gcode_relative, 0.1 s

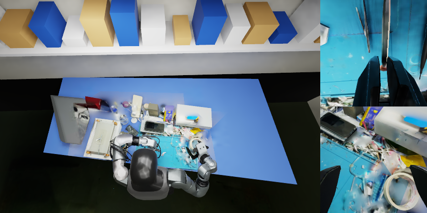R 177 -268 204, 73 37 -57, 42 -91 -5, 82. L 183 -10 42, -1 1 -100, 25 97 0, 8. Camera 18 -40 1157, 41 -2 -91, -1 -100 2

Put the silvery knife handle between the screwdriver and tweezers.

T2 G91 G1 X1.7 Y5.1 Z-3.4 A-0.1 B0.0 C1.3 S0.0
